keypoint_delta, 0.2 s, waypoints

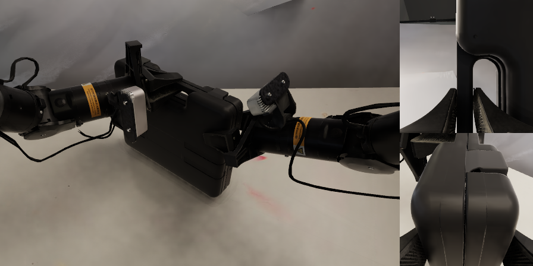R 31 326 361, -78 34 52, 59 11 80, 57. L -49 273 424, 85 11 52, -8 99 -8, 13. Camera 492, -1 68 73, 100 2 0

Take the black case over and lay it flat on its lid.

R500501500524505532477496467 L500503501498517498501483502
